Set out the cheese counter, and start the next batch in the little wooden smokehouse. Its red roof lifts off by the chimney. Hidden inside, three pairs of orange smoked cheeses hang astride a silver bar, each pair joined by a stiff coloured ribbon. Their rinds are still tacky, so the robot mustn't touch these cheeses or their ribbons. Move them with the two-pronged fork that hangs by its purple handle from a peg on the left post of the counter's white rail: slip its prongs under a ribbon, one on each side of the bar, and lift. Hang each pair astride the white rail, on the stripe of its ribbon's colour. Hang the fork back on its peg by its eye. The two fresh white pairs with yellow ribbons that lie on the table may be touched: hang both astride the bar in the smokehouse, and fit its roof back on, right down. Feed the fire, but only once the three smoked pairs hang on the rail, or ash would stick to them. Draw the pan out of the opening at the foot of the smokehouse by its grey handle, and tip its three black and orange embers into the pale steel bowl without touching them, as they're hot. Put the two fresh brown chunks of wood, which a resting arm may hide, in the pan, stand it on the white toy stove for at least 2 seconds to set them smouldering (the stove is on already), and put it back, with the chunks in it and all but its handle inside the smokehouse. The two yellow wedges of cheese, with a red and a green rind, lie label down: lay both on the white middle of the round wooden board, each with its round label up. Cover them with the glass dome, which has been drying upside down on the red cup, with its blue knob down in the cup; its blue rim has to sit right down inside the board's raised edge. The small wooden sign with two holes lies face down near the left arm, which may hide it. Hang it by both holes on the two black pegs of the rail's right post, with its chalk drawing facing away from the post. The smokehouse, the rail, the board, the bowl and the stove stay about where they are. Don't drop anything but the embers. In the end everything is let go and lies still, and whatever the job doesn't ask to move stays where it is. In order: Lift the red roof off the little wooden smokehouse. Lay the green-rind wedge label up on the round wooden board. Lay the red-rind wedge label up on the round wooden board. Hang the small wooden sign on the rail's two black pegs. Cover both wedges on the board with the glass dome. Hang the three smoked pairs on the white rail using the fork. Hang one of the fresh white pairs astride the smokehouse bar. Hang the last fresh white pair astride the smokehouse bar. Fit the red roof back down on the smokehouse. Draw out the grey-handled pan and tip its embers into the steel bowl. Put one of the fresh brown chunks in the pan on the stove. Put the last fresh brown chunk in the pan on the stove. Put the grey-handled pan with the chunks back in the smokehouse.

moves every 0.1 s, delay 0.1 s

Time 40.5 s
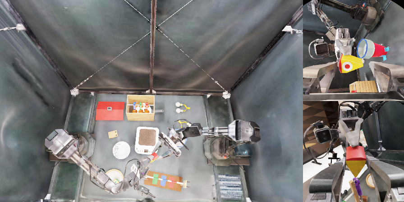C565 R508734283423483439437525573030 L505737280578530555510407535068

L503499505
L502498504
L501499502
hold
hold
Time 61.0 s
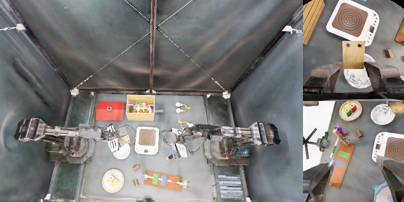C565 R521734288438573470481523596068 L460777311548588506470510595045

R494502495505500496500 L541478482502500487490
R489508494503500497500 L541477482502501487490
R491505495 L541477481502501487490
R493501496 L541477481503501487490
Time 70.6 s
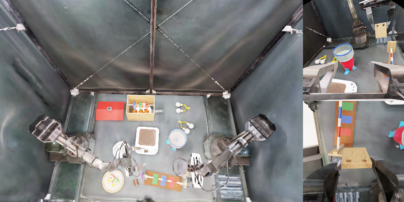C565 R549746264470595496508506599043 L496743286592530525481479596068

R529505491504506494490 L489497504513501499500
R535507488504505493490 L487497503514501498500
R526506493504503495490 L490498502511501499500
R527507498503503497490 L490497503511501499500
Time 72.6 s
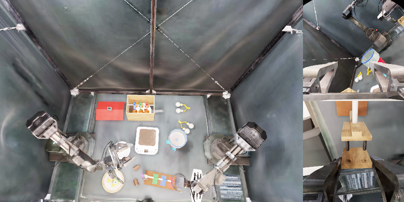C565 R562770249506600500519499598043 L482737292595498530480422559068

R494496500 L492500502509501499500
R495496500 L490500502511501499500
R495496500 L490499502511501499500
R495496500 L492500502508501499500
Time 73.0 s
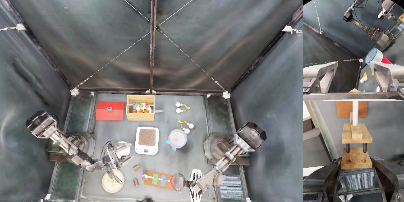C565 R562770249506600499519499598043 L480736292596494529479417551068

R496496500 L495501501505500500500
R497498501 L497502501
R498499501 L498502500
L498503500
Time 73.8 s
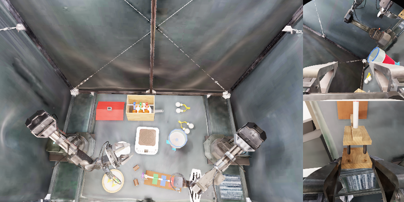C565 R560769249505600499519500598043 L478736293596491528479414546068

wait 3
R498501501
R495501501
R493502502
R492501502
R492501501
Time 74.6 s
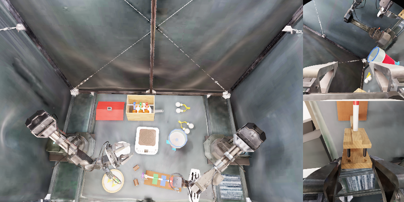C565 R559769249505600499519500598043 L478736293596492528479414546068

R492501501
R491502501
R491501501
R491501501
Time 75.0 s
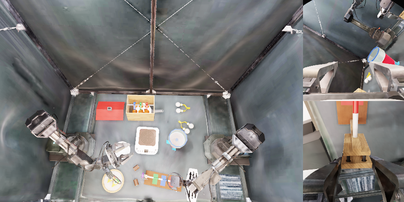C565 R557770250505600500519499598043 L478736293596492528479414546068

R492501500
R494501500
R497500500
hold
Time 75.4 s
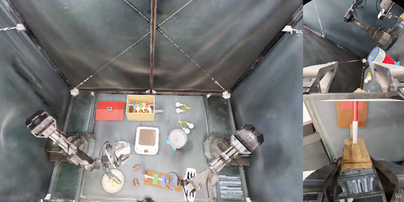C565 R554770250506600499519499598043 L478736293596492528479414546068

hold
hold
R499500500499500500520
R499500500499500500520
R500500500499500500514
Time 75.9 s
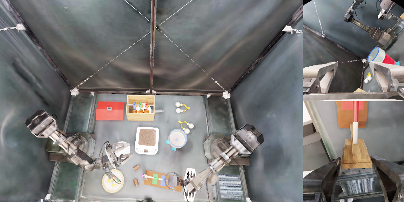C565 R554770250505600499519500598054 L478736293596492528479414546068

R500500500
hold
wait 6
R499483501
R498465502
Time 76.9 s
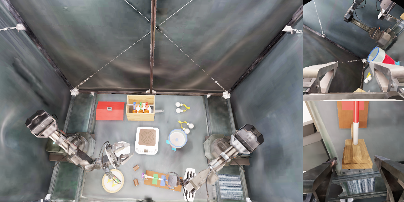C565 R554770250506600499519500598062 L478736293596492528479414546068

R496463514497499504500
R495470527494498508500
R495480527495499508500
R497492532497499506500
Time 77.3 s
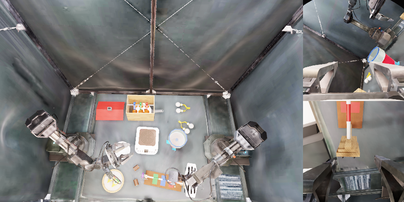C565 R552759256501600495517505598062 L478736293596492528479414546068

R498498536498497505500
R498500537498497505500
R497501539499498503500
R497502539500497502500
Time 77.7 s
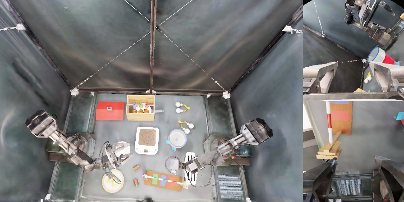C565 R551757268494599492513509599062 L478736293596492528479414546068

R497503536
R496502537501498500500
R495501538501497499500
R496500536502497499500
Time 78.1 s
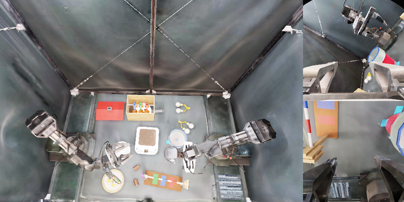C565 R549757280492599492509509599062 L478736293596492528479414546068

R496498534503498497500
R495495530503498497500
R493494525503498497500
R492496521503498497500
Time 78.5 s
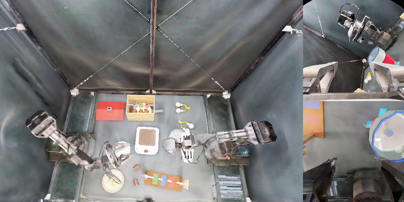C565 R548756293495600495505505600062 L478736293596492528479414546068

R493497515502499497500
R494501510502499497500
R495505507
R495507506
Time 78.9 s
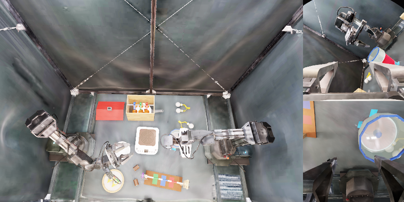C565 R546755299498600497504503600062 L478736293596492528479414546068

R496508505501499499500
R496508506
R497510505501499498500
R498510505
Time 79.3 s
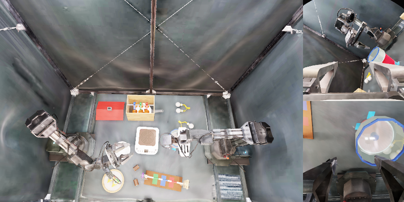C565 R545757301498600499503501600062 L478736293596492528479414546068

R500508503
R501507501
R502506500
R501506500
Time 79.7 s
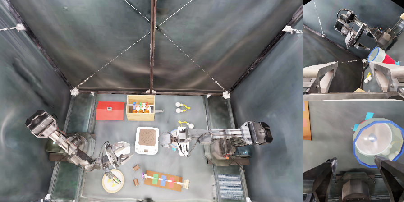C565 R544757302498600499503501600062 L478736293596492528479414546068

R501506500
R501505500
R501503500
hold
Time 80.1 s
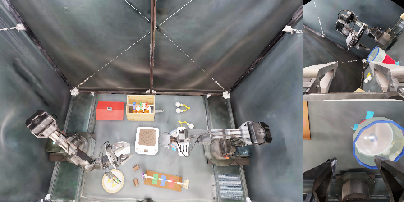C565 R545759302499600499503501600062 L478736293596492528479414546068

hold
hold
hold
R500511500501500500473
R499519499501500500473
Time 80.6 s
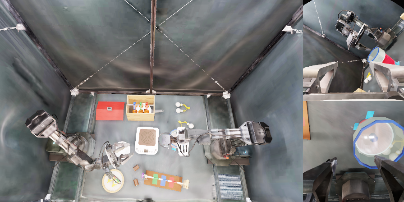C565 R545759302500600499503501600056 L478736293596492528479414546068

R499518499501500499484
R500516498
R500515497
R500514497
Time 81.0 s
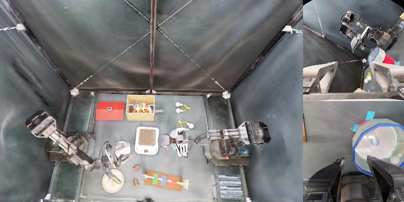C565 R545766302501600500503500600035 L478736293596492528479414546068

R499511497
R500507497
R500506497
R500507498
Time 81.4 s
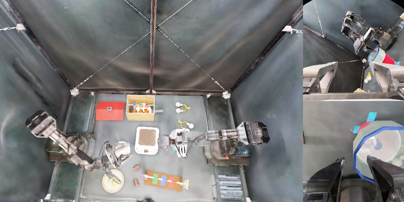C565 R545769302501600500502500600035 L478736293596492528479414546068

R500508498
R500509498
R500507498
R500504498
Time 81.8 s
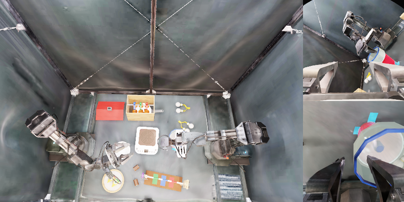C565 R544772302501600500502500600035 L478736293596492528479414546068

R501501498
R501501498
R500500498
R500500497
R500500498
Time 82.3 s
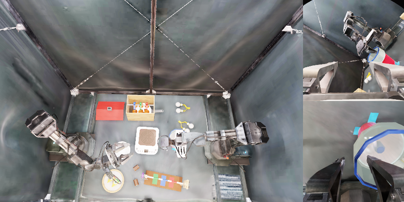C565 R545773302501600500502500600035 L478736293596492528479414546068

hold
hold
hold
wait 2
R500500500500500500465
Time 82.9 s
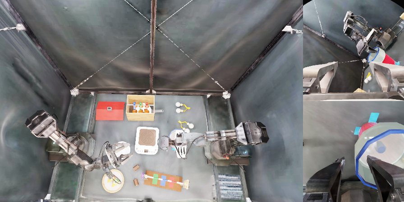C565 R545773301501600500503500600035 L478736293596492528479414546068

R500500500500500500465
R500500500500500500480
hold
hold
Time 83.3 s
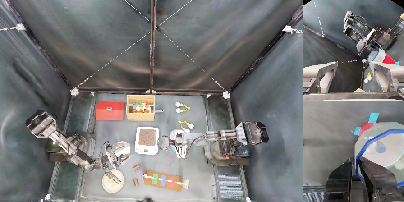C565 R545773301501600500503500600003 L478736293596492528479414546068

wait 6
R500485500 L508498503498500499484
R500470500 L516495507497499497484
R499465500 L519494509497498497491
R493460499497499507498 L522494511498498498500
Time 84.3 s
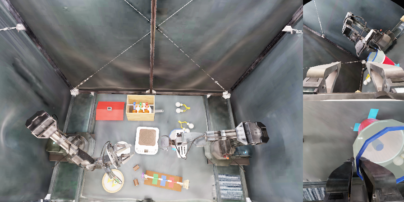C565 R546769302504600500503500600002 L480735293596491528478415548054

R490460499494499511499 L524495509
R486462500490500516499 L517496508
R483465501488500519499 L509497506
R481469501487500521499 L504497503
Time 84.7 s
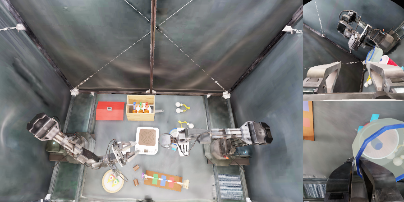C565 R544760300494600492501508600002 L486734295595490529477416548053

R481472499487499522499 L503498502
R482476498486499522499 L503498503
R484479498486500521499 L502499502
R485479499486500520499 L501499502
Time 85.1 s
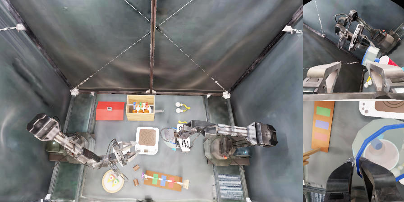C565 R538753300472593476495523597002 L487734296595490529477416549053

R484479499486500520499
R484479499486500520499
R484479499485500520499
R485478498485500521499
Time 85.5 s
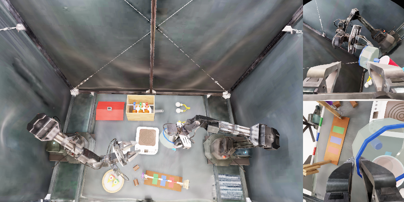C565 R533748300454580461487537592002 L487734296595490529476416549053

R485477499485500521499
R485476499485500521499
R484476499485501520499
R484477499485500520499
